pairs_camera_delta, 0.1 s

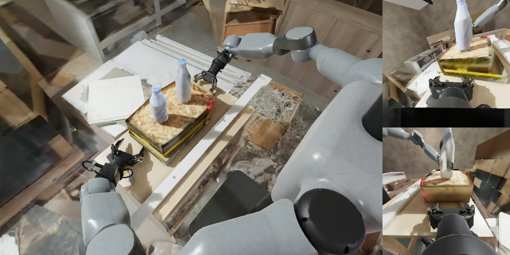R 34 -173 1072, -57 82 -3, -78 -53 33, 89. L -246 66 900, 15 -52 84, 93 36 5, 89. Camera 802, 0 -55 -83

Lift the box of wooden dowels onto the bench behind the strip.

R: position x=+11 y=-2 z=+12 rotation rx=-0.1 ry=+1.9 rz=+1.2 | L: position x=-7 y=+11 z=-3 rotation rx=-1.0 ry=-0.3 rz=-0.4
